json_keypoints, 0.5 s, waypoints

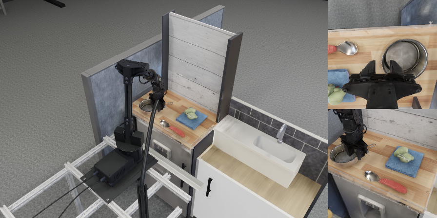R 269 99 42, 2 0 -100, 8 100 0, 34. Camera -513 -596 902, 59 49 -64, 64 -77 0
{"arm": {"points": [266.3, 98.6, 161.9, 266.5, 72.0, 41.8, 270.7, 125.5, 42.0]}}

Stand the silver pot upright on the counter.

{"arm": {"points": [265.5, 99.4, 145.9, 263.8, 74.1, 26.0, 267.8, 123.8, 25.8]}}
